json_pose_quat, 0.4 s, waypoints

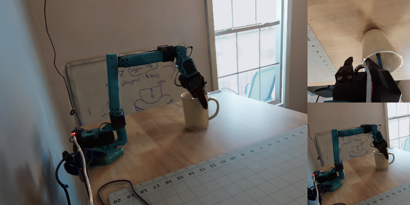R 254 -54 85, 32 -6 -94, 19 98 0, 26. Camera -61 -523 274, 34 89 -29, 91 -39 -14
{"arm": {"position": [0.254, -0.054, 0.085], "rotation": [0.165, 0.094, 0.982, -0.016], "gripper": 0.026}}

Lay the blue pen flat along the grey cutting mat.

{"arm": {"position": [0.257, -0.039, 0.134], "rotation": [0.334, 0.066, 0.940, -0.023], "gripper": 0.027}}
